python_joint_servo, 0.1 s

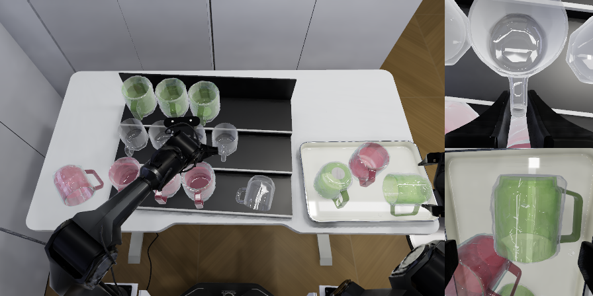R joints -44 92 -73 16 65 39, 275 -505 142, 33 0 -95, -95 0 -33, 99. L joints -35 99 -82 16 57 -45, 371 101 123, 42 3 -91, 7 -100 0, 13. Camera -7 -7 881, 46 3 -89, 2 -100 -2
right.servo_j([-0.776, 1.603, -1.275, 0.281, 1.129, 0.673])
right.gripper.move(0.099)
left.servo_j([-0.608, 1.730, -1.431, 0.272, 0.992, -0.793])
left.gripper.move(0.013)

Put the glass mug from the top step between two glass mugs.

right.servo_j([-0.784, 1.623, -1.257, 0.270, 1.112, 0.665])
right.gripper.move(0.100)
left.gripper.move(0.000)
